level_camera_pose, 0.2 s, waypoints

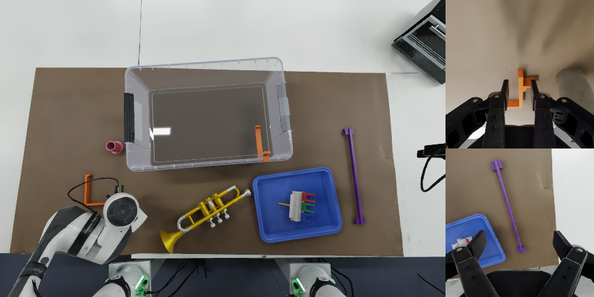R 609 588 52, 0 100 0, 98 0 -20, 89. L -399 834 -106, -46 88 -5, 4 -3 -100, 31. Camera 891, 1 99 13, 100 -1 0
R652647263500600500598500480089 L400709224454588495504497400031

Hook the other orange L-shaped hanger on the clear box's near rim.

L399707224451587497506500400030
